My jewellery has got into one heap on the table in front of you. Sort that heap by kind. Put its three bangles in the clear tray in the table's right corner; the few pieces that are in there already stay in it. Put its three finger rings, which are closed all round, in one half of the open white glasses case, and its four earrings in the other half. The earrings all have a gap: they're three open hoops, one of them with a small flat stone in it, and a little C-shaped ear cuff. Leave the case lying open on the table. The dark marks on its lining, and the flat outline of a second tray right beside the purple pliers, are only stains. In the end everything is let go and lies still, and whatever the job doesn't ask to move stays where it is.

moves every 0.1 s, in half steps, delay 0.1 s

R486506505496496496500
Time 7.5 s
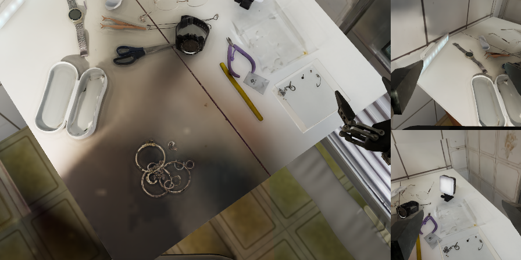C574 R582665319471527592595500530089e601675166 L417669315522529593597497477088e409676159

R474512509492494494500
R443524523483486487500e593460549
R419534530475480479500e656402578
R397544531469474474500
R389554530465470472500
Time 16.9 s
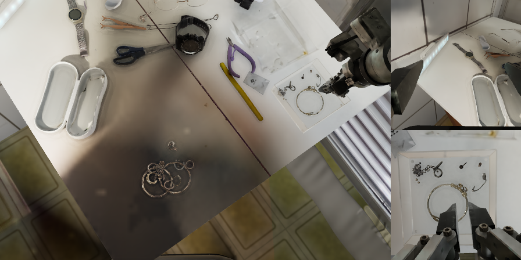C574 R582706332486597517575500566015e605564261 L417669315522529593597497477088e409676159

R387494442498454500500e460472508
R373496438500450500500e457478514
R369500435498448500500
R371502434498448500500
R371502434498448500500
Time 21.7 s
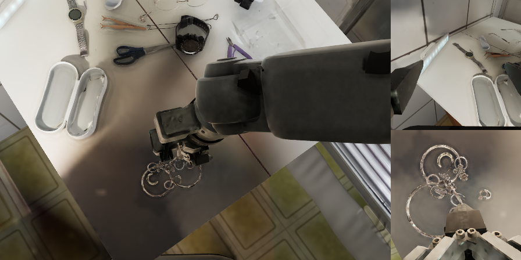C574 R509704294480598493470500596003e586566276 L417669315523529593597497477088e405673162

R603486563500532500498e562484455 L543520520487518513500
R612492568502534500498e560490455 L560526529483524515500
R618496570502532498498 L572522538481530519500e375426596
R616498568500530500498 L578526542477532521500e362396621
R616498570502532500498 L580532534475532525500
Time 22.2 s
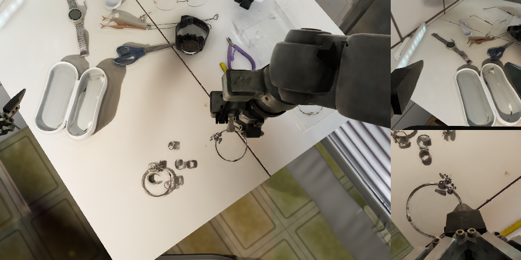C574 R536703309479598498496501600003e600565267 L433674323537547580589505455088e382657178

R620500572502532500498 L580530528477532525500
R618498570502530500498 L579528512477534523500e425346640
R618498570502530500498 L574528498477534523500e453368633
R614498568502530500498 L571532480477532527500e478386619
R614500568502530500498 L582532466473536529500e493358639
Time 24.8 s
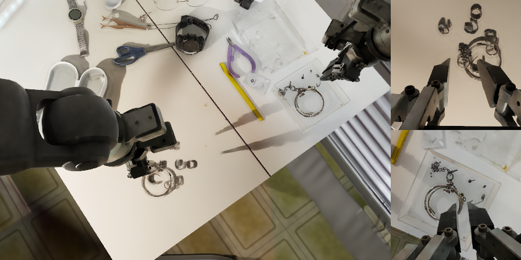C574 R581698336481598508540500591014e615571258 L497705289525596509531501405029e406576272

R504492500 L550548461495506510500e615490552
R504500498 L531532482498504508500
R504502498 L519522489
R504502498e490488503 L512512493e532494506
R504500498e490488503 L506504496e522488501
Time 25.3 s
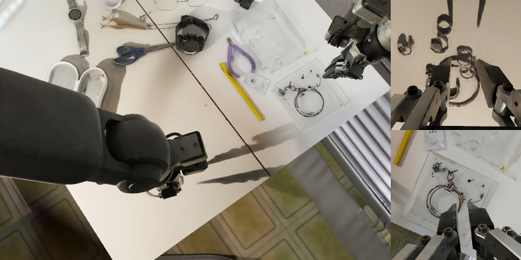C574 R581697335481598508541500591014e615570257 L505713283521598506528500404029e424576282

hold
hold
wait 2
L498514500
L496526502
L496528500
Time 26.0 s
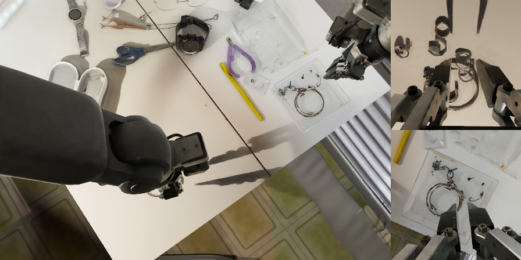C574 R581697335481598508541500591014e614569257 L505715284521598506528500404029e426576282

L500520500e516508509
L500512500e516502505
L498506498
L500502500500500502471
L500502500500500502471
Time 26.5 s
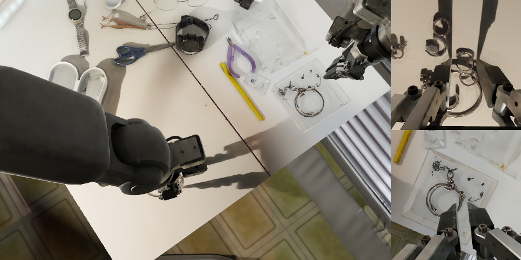C574 R581697335481598508541500591014e614569257 L504718284520598506528500404019e428577284

L500502500500500500481
L500500500500500500482
L500500500500500500482
L500492498
L500484498
L502460500
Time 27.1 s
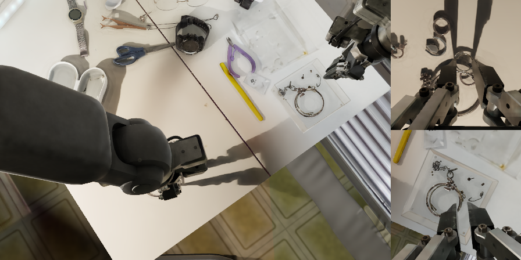C574 R581697335481598508541500591014e614569257 L504717284520598506528500404018e428576283

L502442498
L504460502
L502486500
L500500496
hold
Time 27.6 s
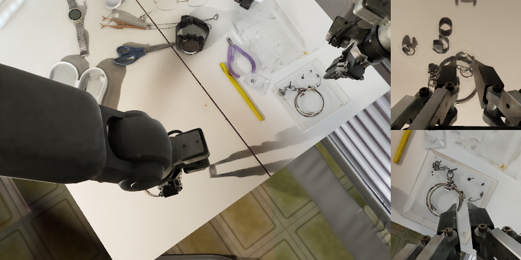C574 R581697335481598508541500591014e614569257 L504710284520598506528500404018e425570278

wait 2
L488488505
L477478515500504500490
L448468541502506500490e468456458
L425462556500506500490e459448444
L400472577502504502490
L390486584504506502490
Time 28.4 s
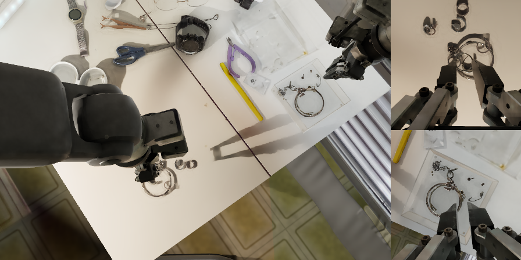C574 R581697335481598508541500591014e614569257 L490703293521598504521499402018e417564271

L388496582502506500490
L390498582500504500490e469492472
L388498584502504502490e477496479
L384498588502506502490
L386498584502504500490
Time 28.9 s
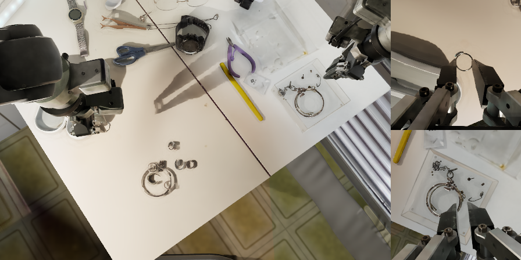C574 R581697335481598508541500591014e614569257 L463702311521598501513499401018e406564264

L388500584502504500490
L403510571502504502490
L413518564502504502490e470542510
L446542539e473552517
L475562523
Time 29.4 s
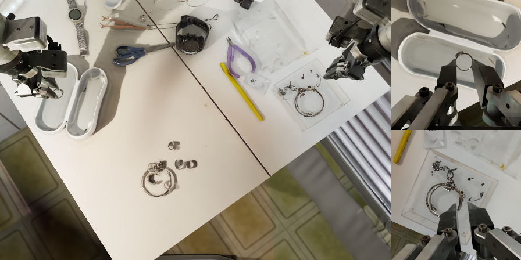C574 R581697335481598508541500591014e614569257 L440706327520598502509500400018e401570265

L496556506500502500490
L498542502
L500522504500502500514
L500510502500502500511
L500502504502500500509
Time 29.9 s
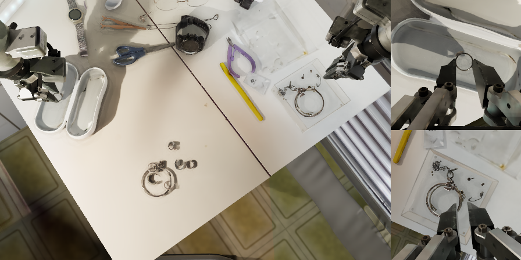C574 R581697335481598508541500591014e614569257 L440715327521598501507500400026e400576268

hold
hold
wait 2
L500482502
L500464502
L508442496500494500500
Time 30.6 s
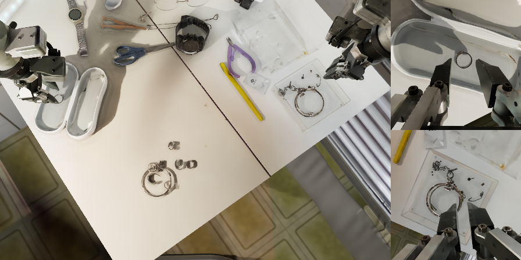C574 R581697335481598508541500591014e614569257 L440713328521598502507500400028e399576267

L517430487500492500500
L550450463500486498500
L577476444500478498500e481490471
L600498417498474498500e483498483
L612500412500474498500
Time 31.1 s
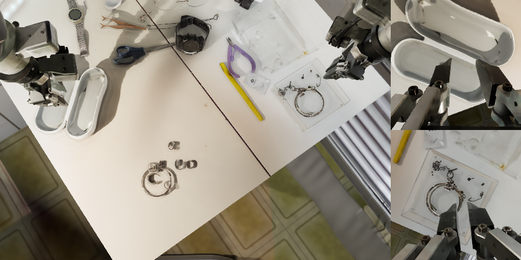C574 R581697335481598508541500591014e614569257 L453703319520598506527501404028e398569262

L613500406500476498500
L611500406498476498500
L611504404498476498500e550484532
L609504406498476500500e576474542
L600510411498476502500
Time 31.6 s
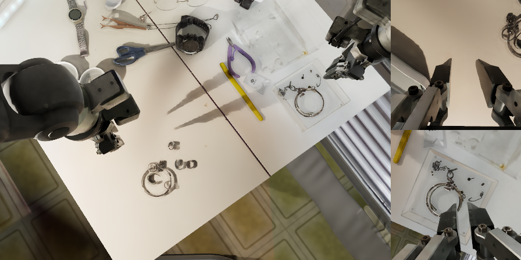C574 R581697335481598508541500591014e614569257 L481703298519598512552500415028e405569267

L598518417500476500500
L578532428500484498500
L561542441498490500500
L540538460498492500500
L529528473498496500500e518548535
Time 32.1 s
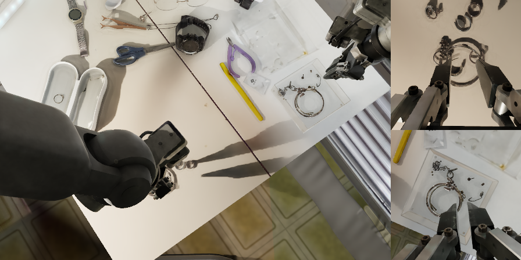C574 R581697335481598508541500591014e614569257 L499710283517597515565500424028e422571278

L511516485e497536520
L508506492
hold
hold
hold
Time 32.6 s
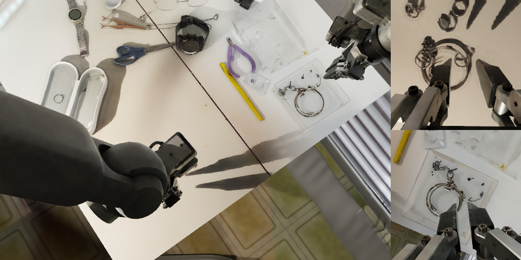C574 R581697335481598508541500591014e614569257 L501712281517598515565500424028e423577282

hold
L498518500
L498536500
L498536498e489550521
L498524498e479548515
L502512498
L502504498
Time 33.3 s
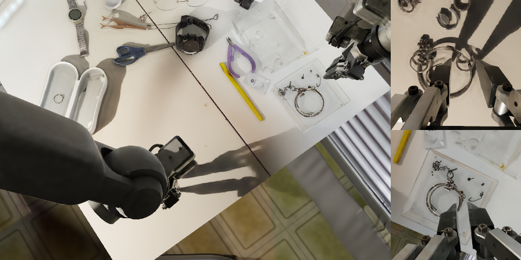C574 R581697335481598508541500591014e614569257 L501718281517597515566500425028e422584285

L500504498500500500471
L500504498500500500471e492512502
L500502498500500500481e492512500
L500502498500500500481
L500502498500500500481
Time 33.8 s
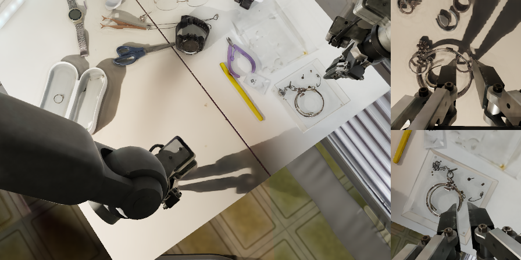C574 R581697335481598508541500591014e614569257 L501718282517597515566500425019e421585285

L496500498
L492496498
L492488498
L494478498e475498489
L500460502e471488483
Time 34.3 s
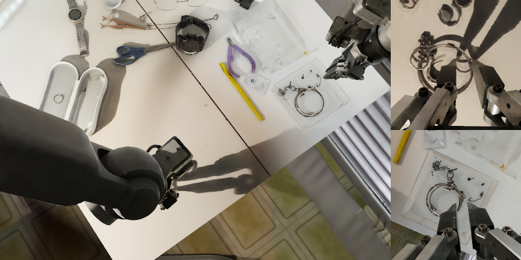C574 R581697335481598508541500591014e614569257 L499717281516598515566500425019e419584284

L504446502
L504462506
L502484506
L500496502
L500496502
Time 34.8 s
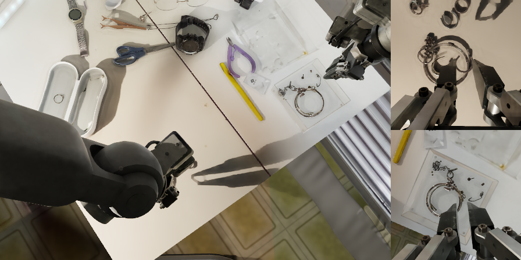C574 R581697335481598508541500591014e614569257 L499710281517598515566500425019e416582281

L500496504
L500496504
L502496502
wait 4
L491490510500504500490
L481480521500508500490
L458468550500514500490
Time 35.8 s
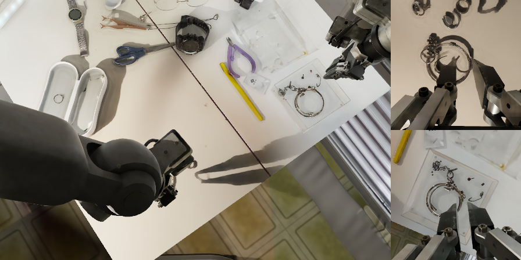C574 R581697335481598508541500591014e614569257 L498708283517597514563500422019e412580278

L439462569500518500490e439460441
L421474592502524500490e435472439
L411488599502534500490
L403498603500532502490
L403500605500530502490e481488475
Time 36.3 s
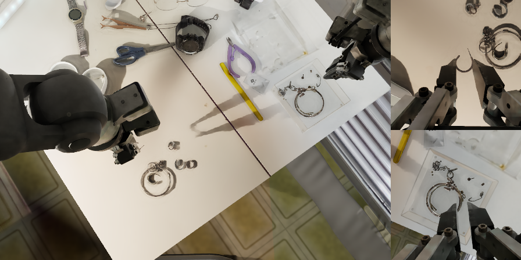C574 R581697335481598508541500591014e614569257 L480703303521597508537500407019e399576267

L405500603500528500490e507474488
L401500603500528502490
L413508593502528502490
L426518582502526502490
L452544546500514502490
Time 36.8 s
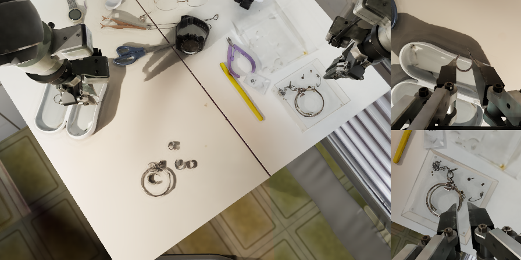C574 R581697335481598508541500591014e614569257 L460703325523597502509500400019e398576266

L473564525500506502490
L488560503
L494546500
L498526500498502500514
L498514498498502500508
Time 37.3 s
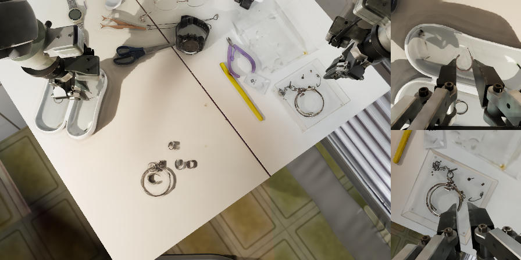C574 R581697335481598508541500591014e614569257 L457715328523597501506500400020e400581271

L496504500500500502506
L498504500
L498504498e494508498
Le492508498
hold
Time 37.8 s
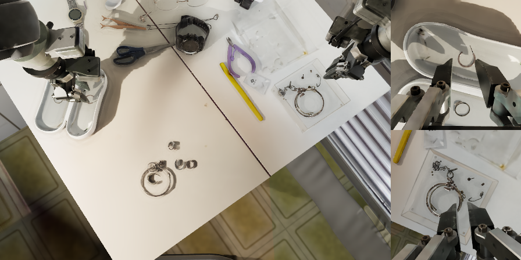C574 R581697335481598508541500591014e614569257 L456715328522597502506500400026e400582272

hold
hold
R488502493 L500484500
R473504485500504500500 L500466500
R440506465500506500500 L492436504
R415508450500508502500 L484418503
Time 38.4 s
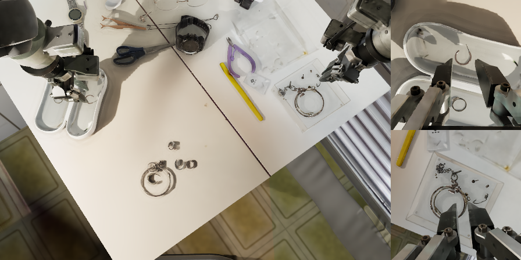C574 R578697333482598509543500590014e613568257 L456711327522598501506499400026e399580270

R390510433500508502500 L450426505e459478448
R382510428500510502500e466470510 L420444502e445494443
R374512422500508502500e451466521 L416462502
R380514422500508498500 L424466506
R380516418498508500500 L444478505
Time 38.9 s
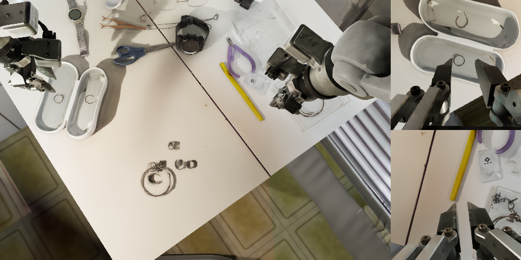C574 R548700317482597513555499584014e605563260 L439696327522597500505499400026e390576258

R376514418498508500500e426478542 L460484506
R378514422498508500500e404470549 L480492503
R382516424500506500500 L490496505e490508493
R384522424500506500500 L496498502e492508496
R384528422498508500500
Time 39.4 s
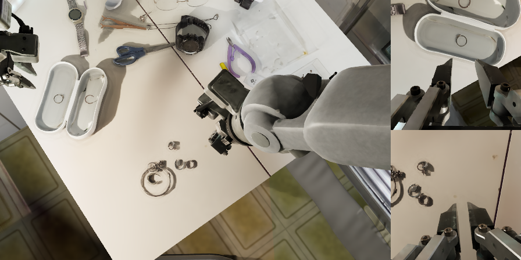C574 R518704300483597516564499577014e587561271 L435694327522597501506500400026e387576255

R403538437498506500500
R423548450498502500500
R450542464e477566551
R465532476500500500500e504568544
R479516485
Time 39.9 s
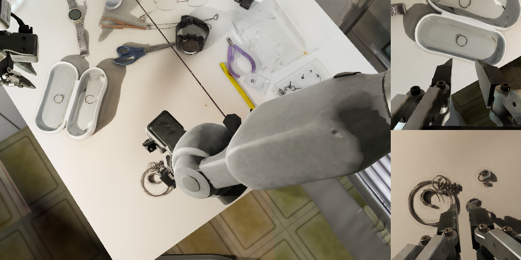C574 R502712290484597516567498574014e572568282 L434694327522597501506500400026e387576254

R490504493
hold
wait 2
R498516502
R496530504
R500532502e515548521
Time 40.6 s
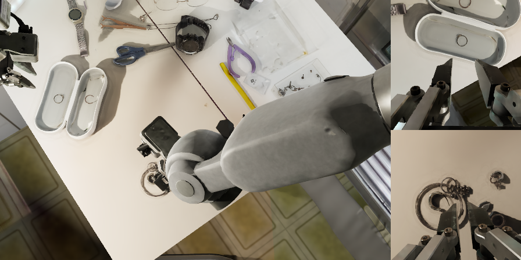C574 R499716289483597516567500574014e573575286 L434694327522597501506500400026e386576254

R502524500e525548517
R498514494498502502495
R498508498498500502495
R500506498498500500488
R504504498498500498491e510512503
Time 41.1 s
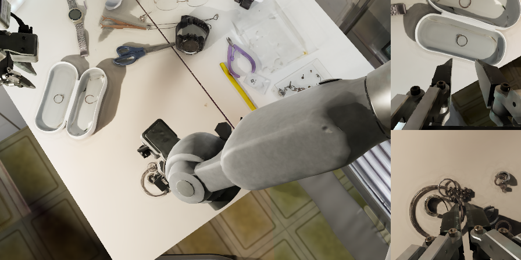C574 R499719289482597516568500574007e576581289 L434694327522597501506500400026e386576254

R504502498e510510501
hold
hold
hold
R502494498
R502486498
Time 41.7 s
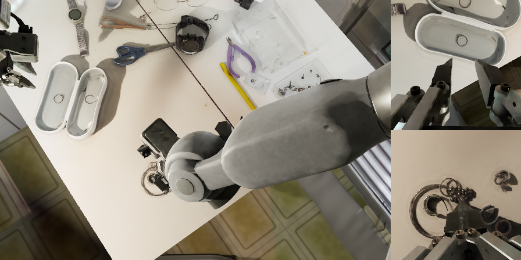C574 R500719289483597515568500574003e578581288 L434694327522597501506500400026e386576254

R500444500
R496406504e546452464
R493428510e537470474
R490472508
R498496500
